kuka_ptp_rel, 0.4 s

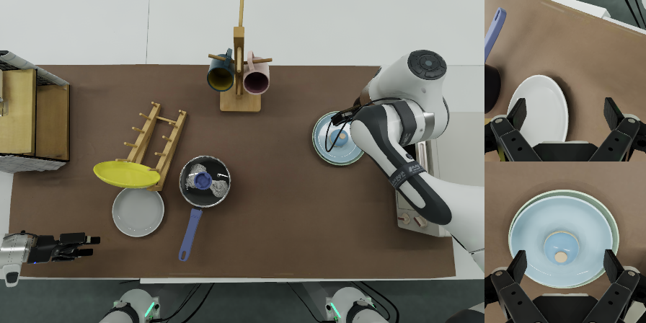R joints -16 28 24 -91 -13 115 -3, 673 -355 118, -1 -1 -100, 26 -96 1, 88. L joints -45 -79 83 -151 30 97 145, 272 464 95, -10 -75 -65, -53 60 -60, 87. Camera 453 -2 879, 11 0 -99, -1 -100 0

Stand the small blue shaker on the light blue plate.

END
